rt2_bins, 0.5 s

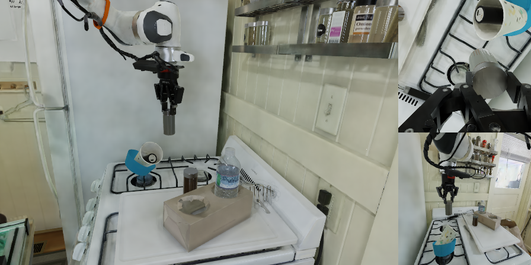R 554 275 290, 2 -2 -100, -30 95 -3, 43. Camera 253 -545 510, 44 84 -32, 89 -45 5

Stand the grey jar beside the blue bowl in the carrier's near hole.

0 120 81 131 128 128 120 244
